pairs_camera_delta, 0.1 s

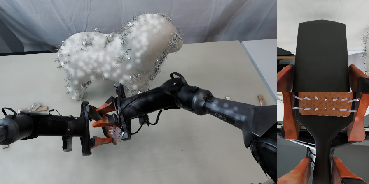R -107 73 556, -92 32 24, 16 85 -50, 23. L -98 116 631, 84 15 53, -16 -85 50, 68. Camera 701, 3 -56 -83

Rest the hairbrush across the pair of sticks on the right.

R: grip=-23 | L: position x=+0 y=+0 z=+0 rotation rx=+0.0 ry=+0.0 rz=+0.1 grip=+31
